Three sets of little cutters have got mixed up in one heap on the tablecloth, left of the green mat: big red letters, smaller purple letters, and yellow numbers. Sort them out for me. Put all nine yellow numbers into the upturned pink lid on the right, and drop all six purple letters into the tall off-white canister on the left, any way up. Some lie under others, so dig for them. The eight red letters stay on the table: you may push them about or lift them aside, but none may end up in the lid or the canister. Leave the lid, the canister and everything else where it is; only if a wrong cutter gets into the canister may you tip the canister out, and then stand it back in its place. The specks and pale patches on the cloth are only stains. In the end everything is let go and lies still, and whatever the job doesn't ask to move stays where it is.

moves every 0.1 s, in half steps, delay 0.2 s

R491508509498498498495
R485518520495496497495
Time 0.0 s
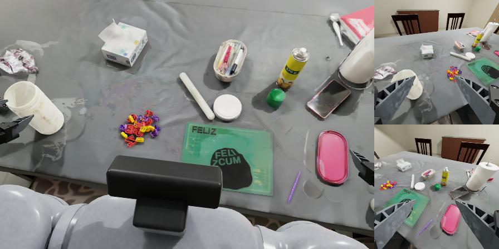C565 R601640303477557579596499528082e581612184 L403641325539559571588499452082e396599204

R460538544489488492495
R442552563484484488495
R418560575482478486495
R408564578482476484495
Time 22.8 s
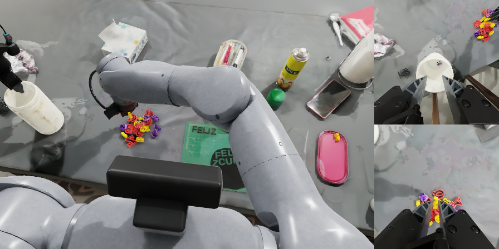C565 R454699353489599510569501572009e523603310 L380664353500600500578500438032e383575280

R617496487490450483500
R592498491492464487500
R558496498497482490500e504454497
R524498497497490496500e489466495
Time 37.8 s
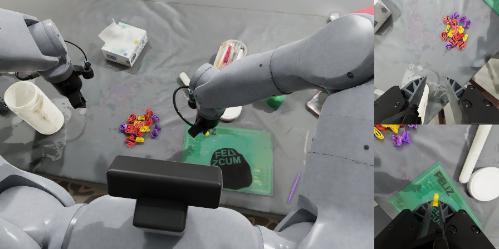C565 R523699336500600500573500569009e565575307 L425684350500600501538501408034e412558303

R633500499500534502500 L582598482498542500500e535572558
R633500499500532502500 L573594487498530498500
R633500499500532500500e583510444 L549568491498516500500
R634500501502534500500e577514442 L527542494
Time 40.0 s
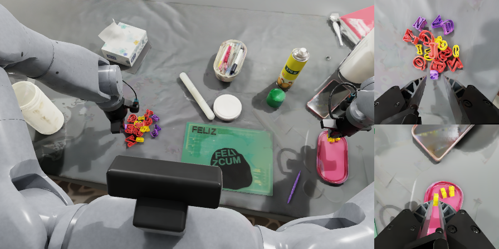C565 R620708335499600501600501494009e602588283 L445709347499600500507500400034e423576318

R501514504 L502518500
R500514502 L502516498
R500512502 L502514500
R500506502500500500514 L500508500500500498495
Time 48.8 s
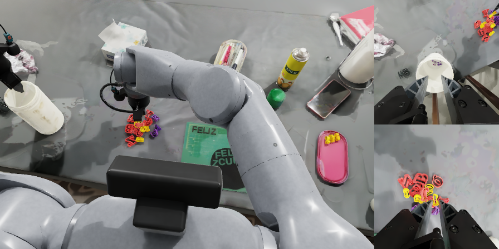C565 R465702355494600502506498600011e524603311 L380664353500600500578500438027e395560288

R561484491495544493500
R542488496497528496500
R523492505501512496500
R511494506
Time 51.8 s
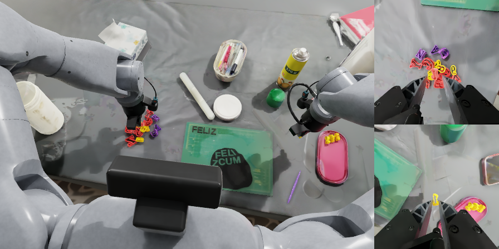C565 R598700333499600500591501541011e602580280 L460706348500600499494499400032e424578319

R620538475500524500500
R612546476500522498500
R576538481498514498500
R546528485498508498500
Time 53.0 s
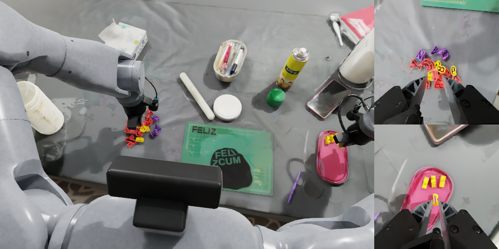C565 R629710328500600500598500521011e605590278 L460705348500600499494499400032e425578320

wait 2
R500504502 L498502500492496499500
R503508504 L498502500484494500500
R503512506 L497502505474492500500
R503514510 L496502503464490501500
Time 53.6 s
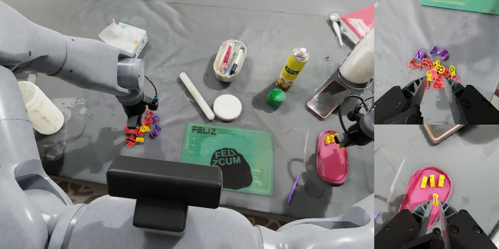C565 R629710328500600500598500521011e605591278 L460706348500600493496493400032e427580320

R503514508 L493504509472492502500
R503512508 L495506509482494501500
R499506504500500500514 L496504503490496499500
R497502505500500500508 L498502502
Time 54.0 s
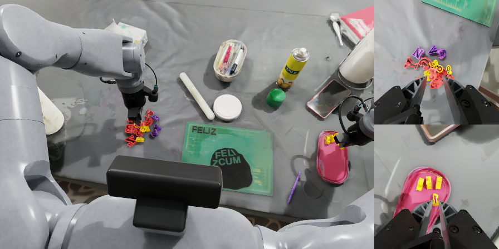C565 R631713329500600500598500521011e604593280 L460706348501596471502471404032e431585323

R496500503 L498506498
R498498502 L498510498
L498514498
L500514500
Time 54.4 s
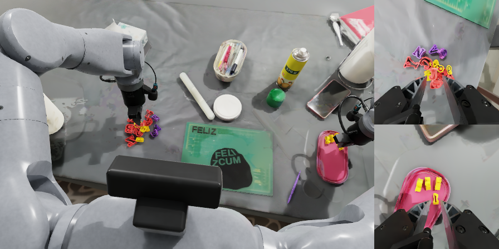C565 R631713329500600500598500520020e604594280 L459707348501596470503470405032e432587323

L500514498
L500514498
L500514500
L500512500
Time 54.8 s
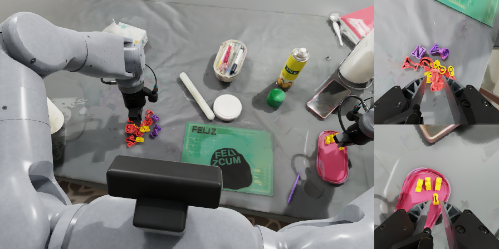C565 R630713329500600500598500521020e604594280 L459710348501596470503470405032e433589324

L500508500500500500495
L500504500500500500495
L500500500500500500495
L500500500500500500495
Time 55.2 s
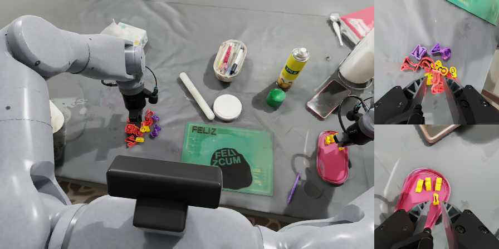C565 R630713329500600500598500521020e604594280 L459712348501596470503470405028e433591324

L500500500500500500495
L500500500500500500495
L500500500500500500495
L500500500500500500495
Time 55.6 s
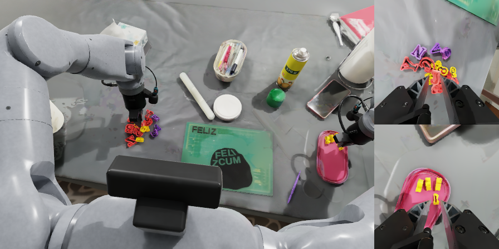C565 R630713329500600500598500521020e604594280 L459712348501596470503470405021e433591324

L500500500500500500495
L500500500500500500495
R500486500500498500500 L500484500500500500508
R500472500500496500500 L500468500
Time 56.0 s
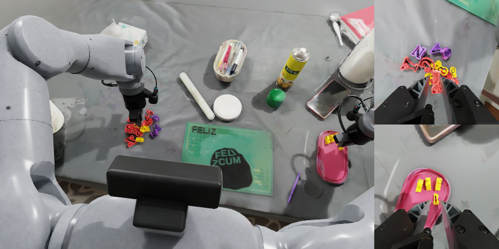C565 R630713329500600500598500521020e604593280 L459712348501596470503470405020e433590324

R488446504502492500512 L498440500
R476428503502488500512 L496424501
R437442513502486502507 L473442510510492501500
R405464516502484502500 L451468513519484503500
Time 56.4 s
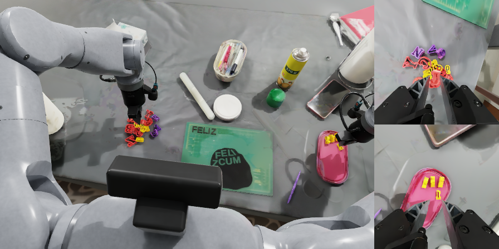C565 R628704329500600499596500527030e605587278 L460701348501595470503470405020e430583322

R391480514502482502500 L419490514527472506500
R393484515502484502500 L404502520537466505500
R423490511500488502500 L420504507527472504500e406498453
R451494507500492502500 L451502499516480502500e434506465
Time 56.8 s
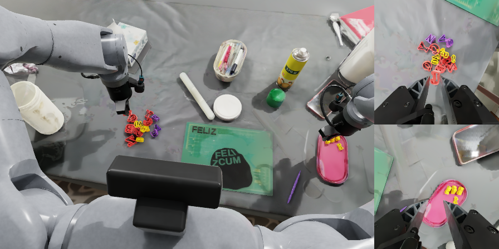C565 R608699331500600500593500537031e605580275 L445698354500600493520493402020e419576316

R480498503 L484500500510492499500
R494498503 L495498495
hold
hold
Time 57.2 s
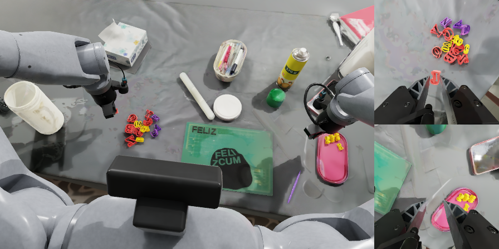C565 R601698332499600500592501540031e604579276 L439698354500600500528500404020e409576311

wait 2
R486500502502492498500 L498512500
R470500504502484498500 L498524500
R430502506500466502500 L500546498
R402504510500452502500 L502560500
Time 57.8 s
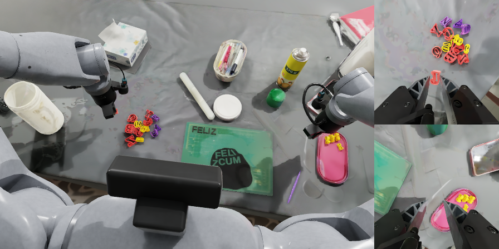C565 R599698332500600500589500545031e603578278 L438700354500600500529500404020e409578312

R378506508498442500500 L501554496
R368508507498436500500 L502540498
R362508508498434500500 L504526499
R363508506498436498500 L504522499
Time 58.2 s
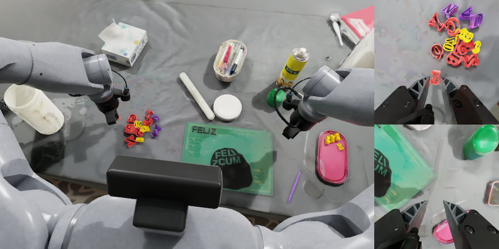C565 R577699335499600501565500576031e595576286 L438710353499600500528500404020e411584315

R363508506498434500500 L504512501498500498514
R363508506498434500500e429510557 L502504500498500498508
R365508505498434498500e423514554 L502498502
R363510506498434500500
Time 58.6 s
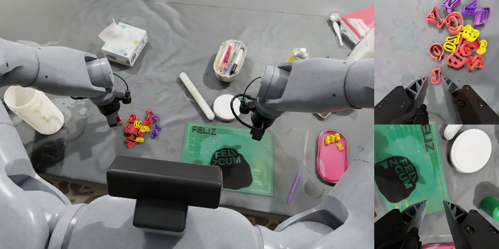C565 R549699338500600500522500597031e581575299 L438713353500600499529499404030e412586316

R364510508500434500500 L502482502
R364508510500436500500 L502466500
R364508508500434500500 L486426502
R364510508500434500500 L473396498
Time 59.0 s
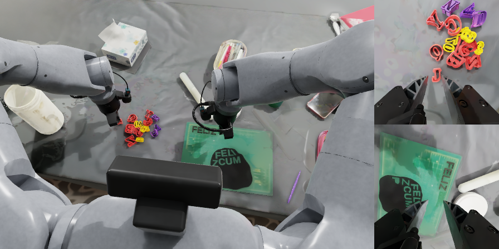C565 R522701340500600500475500597031e562578308 L439710353500600499528499404028e410582313

R364510508500434500500e398534519 L452380503e442434434
R362508510500436500500e398540511 L433378500e436440420
R359510506498438500500 L425378499
R359510506500436500500 L423378499
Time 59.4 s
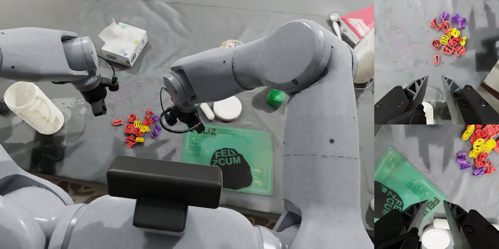C565 R495701343500600500433500574031e541583312 L429687352500600498527498404028e402571303

R373516504500450500500 L419394498
R385524502500466500500e425580485 L417410498
R419524500500482500500e456574488 L435442499
R444524490 L456464502e483498468
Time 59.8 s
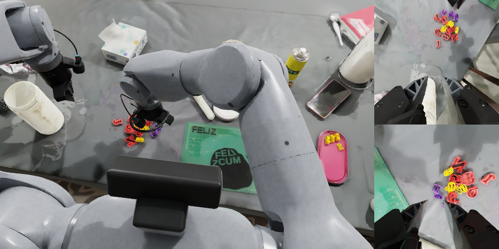C565 R470704346502600501410501544031e523592311 L412666350500600498527498404028e395562289

R475514496 L478484499e488504484
R492506497 L494494503
hold
hold
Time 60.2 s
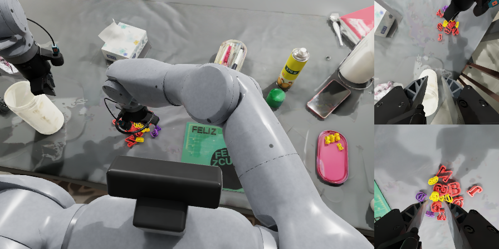C565 R463706345500600500410500543031e518601309 L407661350500600499528499404028e392561284

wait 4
R500506500
R502510500
R500514498
R498514498e510526503
R498516498e512528502
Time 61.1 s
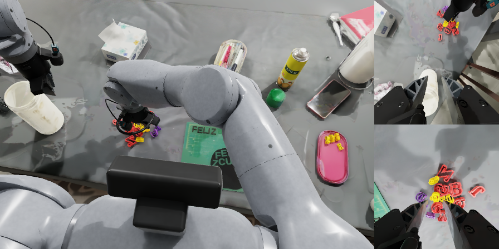C565 R464708345501600499410501543031e518602309 L407661350500600499528499404028e392561284

R497516494
R500514498
R500510500
R498506500500500502495e510518501
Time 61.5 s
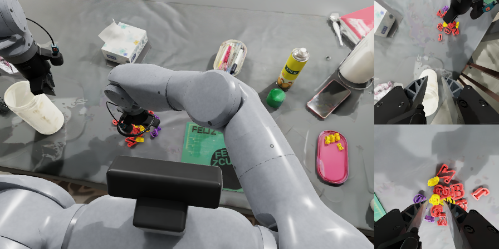C565 R464711345501600499410501543031e519606309 L407661350500600499528499404028e392561284

R498502498500500502495e512518502
R499502494498502502495
R500502498498502500495
R500500500500500500495
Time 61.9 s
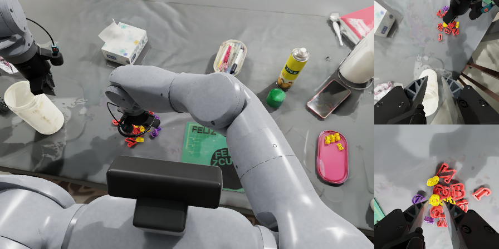C565 R464712345500600500410500543026e520608309 L407661350500600499528499404028e392561284

R498500498500500500495
R498500498500500500495
R498500502500500500495
R498500500500500500495
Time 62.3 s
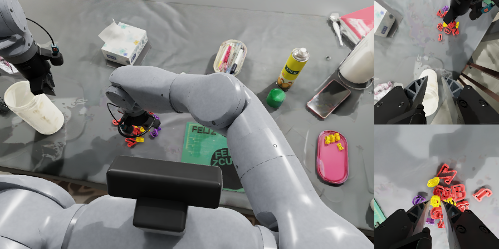C565 R464712345500600500410500543019e520609309 L407661350500600499528499404028e392561284

R500500498500500500495
R500500498500500500495
R500500500500500500508
hold
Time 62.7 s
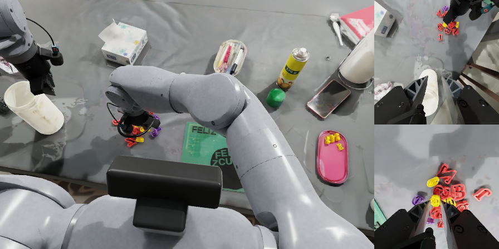C565 R463712344500600500410500543018e520609309 L407661350500600499528499404028e392561284

hold
R500488502
R500474502
R508456501500508500500
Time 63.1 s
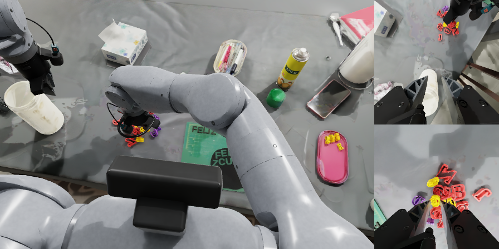C565 R463711344500600500410500543018e521607309 L407661350500600499528499404028e392561284

R516444500500514500500
R535456501500538500500e559478518
R548472499500560500500e573492518
R555484492498566502500
